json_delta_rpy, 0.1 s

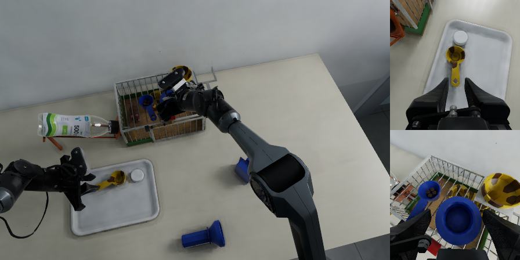R 567 -72 138, 60 37 -71, 51 -86 -1, 97. L 373 203 71, 11 -48 -87, -97 -25 2, 32. Camera 68 -40 864, 46 -10 -88, -21 -98 0

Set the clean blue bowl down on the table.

{"right": {"position": {"x": -1.5, "y": 1.2, "z": -0.2}, "rotation": {"roll": 0.5, "pitch": 0.5, "yaw": 0.5}, "grip": 0.94}}
